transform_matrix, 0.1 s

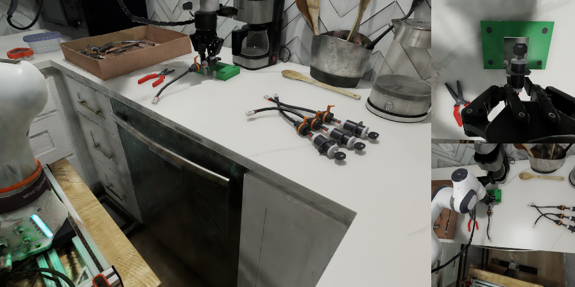R 653 137 63, 0 0 -100, 15 -99 0, 27. Camera 37 -607 392, 54 61 -58, 75 -67 -2
matrix: 0.989 0.150 -0.005 0.653 0.150 -0.989 0.003 0.137 -0.004 -0.004 -1.000 0.063; gripper: 0.027

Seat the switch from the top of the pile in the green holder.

matrix: 0.989 0.150 -0.009 0.653 0.150 -0.989 0.001 0.136 -0.008 -0.003 -1.000 0.062; gripper: 0.000
